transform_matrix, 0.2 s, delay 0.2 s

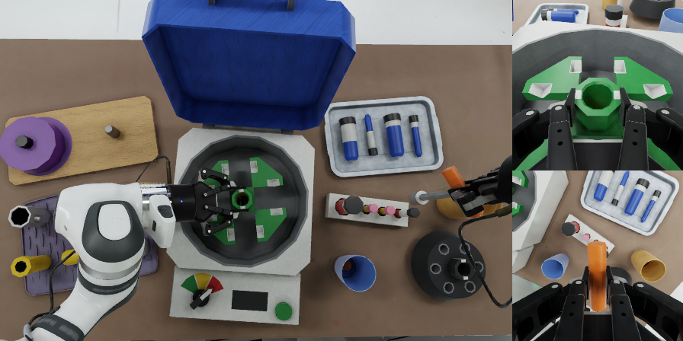R 493 -327 342, -1 3 -100, 47 -88 -3, 21. L 494 27 131, 9 -88 -47, -99 -10 1, 45. Camera 444 9 851, 16 -2 -99, 0 -100 2
right matrix: 0.883 0.470 -0.006 0.493 0.470 -0.882 0.029 -0.327 0.008 -0.029 -1.000 0.342; gripper: 0.021
left matrix: 0.055 -0.995 0.089 0.494 -0.470 -0.104 -0.877 0.027 0.881 0.007 -0.473 0.131; gripper: 0.045

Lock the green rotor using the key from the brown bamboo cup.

right matrix: 0.932 0.361 0.000 0.500 0.361 -0.932 -0.016 -0.237 -0.006 0.015 -1.000 0.351; gripper: 0.000
left gripper: 0.005
